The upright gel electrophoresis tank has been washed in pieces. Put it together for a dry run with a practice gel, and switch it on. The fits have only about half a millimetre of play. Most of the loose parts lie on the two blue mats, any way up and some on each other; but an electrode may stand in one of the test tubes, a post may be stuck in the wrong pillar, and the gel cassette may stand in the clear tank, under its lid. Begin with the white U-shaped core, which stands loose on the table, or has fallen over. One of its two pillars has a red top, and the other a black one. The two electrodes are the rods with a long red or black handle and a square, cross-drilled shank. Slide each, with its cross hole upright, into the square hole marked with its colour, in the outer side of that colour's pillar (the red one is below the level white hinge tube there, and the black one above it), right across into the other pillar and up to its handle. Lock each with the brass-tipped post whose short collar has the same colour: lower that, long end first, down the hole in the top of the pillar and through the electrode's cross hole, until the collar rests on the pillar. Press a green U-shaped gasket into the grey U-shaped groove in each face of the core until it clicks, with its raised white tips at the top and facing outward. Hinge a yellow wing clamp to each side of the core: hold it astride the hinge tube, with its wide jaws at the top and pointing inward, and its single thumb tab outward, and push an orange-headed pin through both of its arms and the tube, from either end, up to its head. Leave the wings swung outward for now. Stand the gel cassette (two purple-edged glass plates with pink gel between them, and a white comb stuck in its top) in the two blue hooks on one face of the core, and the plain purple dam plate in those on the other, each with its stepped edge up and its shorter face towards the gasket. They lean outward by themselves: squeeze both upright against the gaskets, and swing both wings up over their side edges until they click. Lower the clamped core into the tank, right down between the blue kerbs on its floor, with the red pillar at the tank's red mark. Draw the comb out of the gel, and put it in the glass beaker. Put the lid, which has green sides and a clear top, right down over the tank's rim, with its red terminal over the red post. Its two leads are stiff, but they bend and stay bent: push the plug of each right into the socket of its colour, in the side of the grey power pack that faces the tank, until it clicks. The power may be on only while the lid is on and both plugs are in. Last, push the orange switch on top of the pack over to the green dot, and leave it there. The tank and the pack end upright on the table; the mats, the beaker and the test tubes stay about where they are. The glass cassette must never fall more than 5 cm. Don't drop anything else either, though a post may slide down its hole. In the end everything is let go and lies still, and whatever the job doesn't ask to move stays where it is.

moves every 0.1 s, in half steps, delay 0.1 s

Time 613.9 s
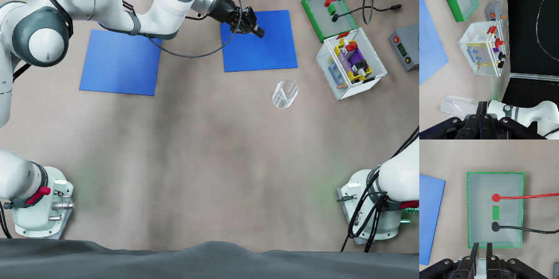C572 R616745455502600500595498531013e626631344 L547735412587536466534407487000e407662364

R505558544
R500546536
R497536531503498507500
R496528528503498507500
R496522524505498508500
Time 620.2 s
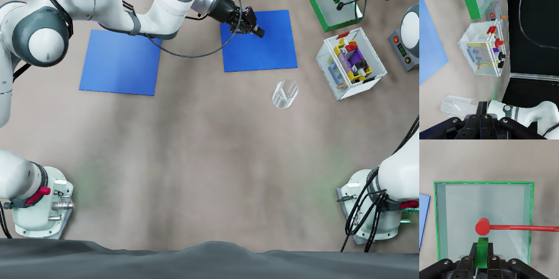C572 R617755465497600500595503532015e626640355 L547735412587536466534407487000e407662364

R514338478499500494490
R517348466498500492490
R525388440499500490490
R527422418499500490490
R529452400499500490490
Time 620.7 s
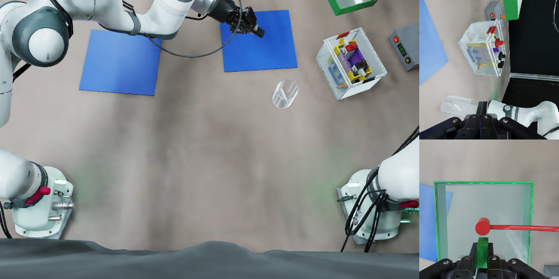C572 R617729461495600500594504533015e628631345 L547735412587536466534407487000e407662364

R525474414498500492490
R523482410501500491490
R521484409503500492490
R522484400504498491490
R519482419505500492490
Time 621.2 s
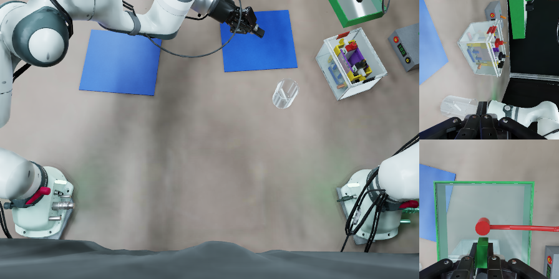C572 R620727447496600497594505533015e631624333 L547735412587536466534407487000e407662364

R519478415505500492490
R520478410505500492490
R521480402505500492490
R518480421504500493490
R517478418506500494490
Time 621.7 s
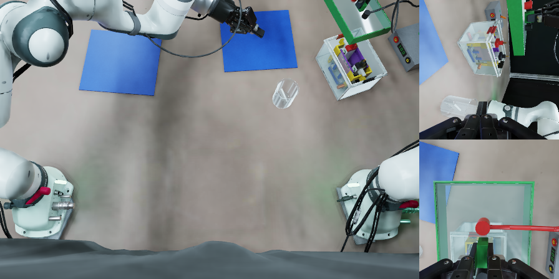C572 R622727431496600497594504535015e633619320 L547735412587536466534407487000e407662364

R518478414507500493490
R520480406507500493490
R518480424507502493490
R518484421507502493490
R519490419507502493490
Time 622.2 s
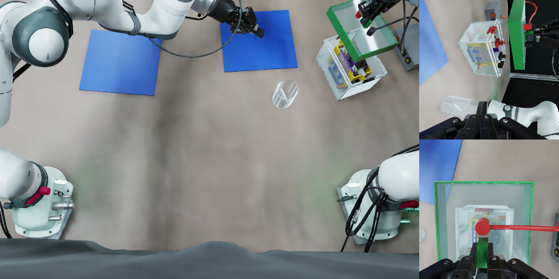C572 R624727417496600497593505536015e636616307 L547735412587536466534407487000e407662364

R519494419507502493490
R517512440506504494490
R515524462508504495490
R514530483507504493490
R513520494507504493490
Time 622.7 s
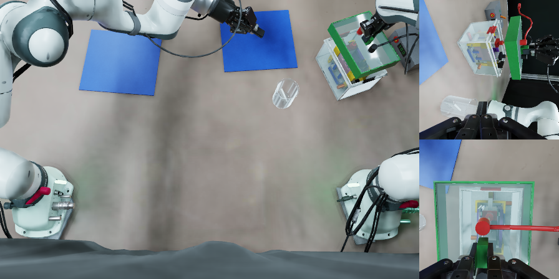C572 R625731405496600497593505537015e638615298 L547735412587536466534407487000e407662364

R513514501504504493490
R512510508504504493490
R512510510504504493490
R513510513504504493490
R513512513504504493490
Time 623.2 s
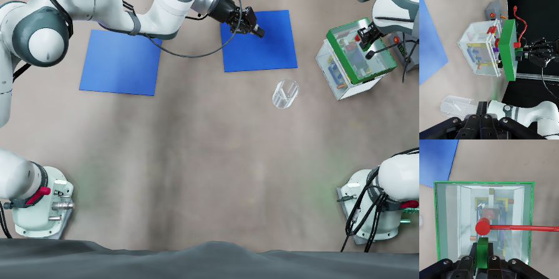C572 R625736403496600498593504537015e638615298 L547735412587536466534407487000e407662364

R513512513504504493490
R510512514504504493490
R511510512504504493490
R511504512504504493490
R511498512503504495490
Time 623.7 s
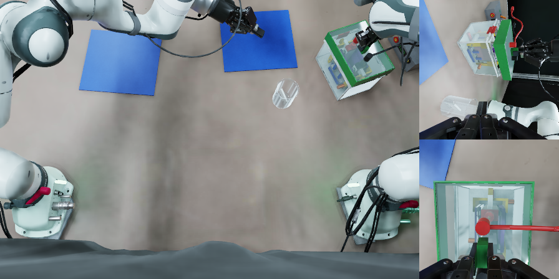C572 R625739403496600498593504537015e638615300 L547735412587536466534407487000e407662364

R510494514503504495490
R510492514503504495490
R510492514503504495490
R508492513503504495490
R508492513502502494490
R505492510
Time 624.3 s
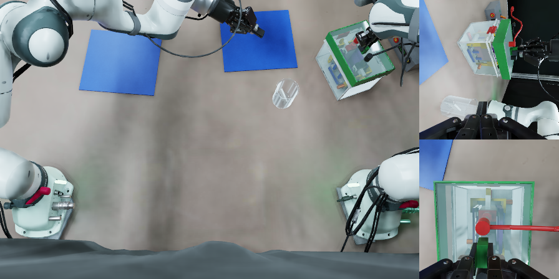C572 R626740404497600499593503536015e638615300 L547735412587536466534407487000e407662364

R500492507
R497494505
R497498501
hold
hold
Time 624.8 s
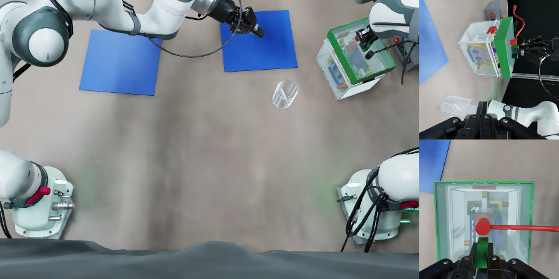C572 R627739405499600500594501535015e638615300 L547735412587536466534407487000e407662364

hold
hold
hold
hold
hold
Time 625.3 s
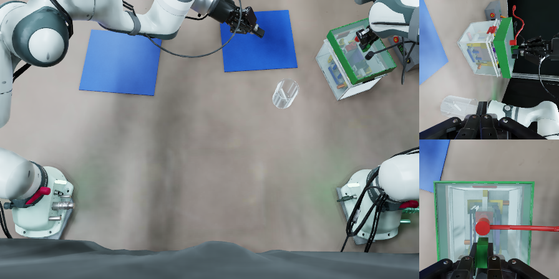C572 R627739405499600499594501535015e638615301 L547735412587536466534407487000e407662364

hold
R500502500
R498504499500502500490
R498506499
R498508499
R497508501
R499508502
R499508502
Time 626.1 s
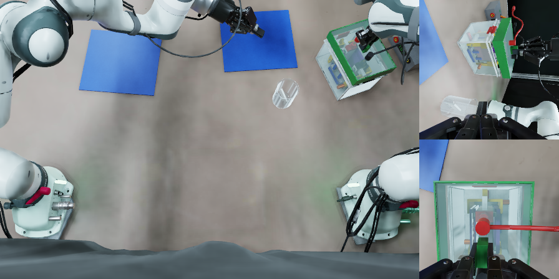C572 R627740405499600498594501535015e638615301 L547735412587536466534407487000e407662364

R499508502
R498506503
R498504503
R498504503
R498502503
R498502503
R498502503
R498504503
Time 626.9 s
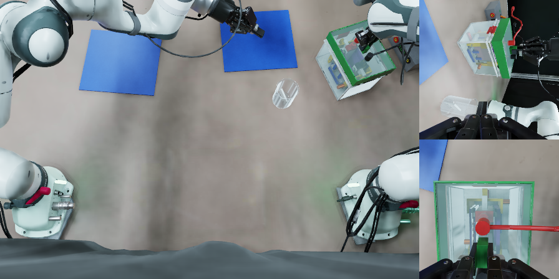C572 R627740405499600498594501535015e638615302 L547735412587536466534407487000e407662364

R497504501
R499504497
R498502496
R498502496
R499500497
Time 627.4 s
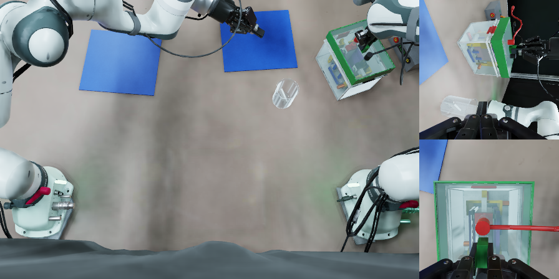C572 R627741405499600499594501535015e638615302 L547735412587536466534407487000e407662364

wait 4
R499500497
hold
R499502497
hold
R500502500
R500502500
R500504500
R500504500
R500506500
R500506500
R500506500
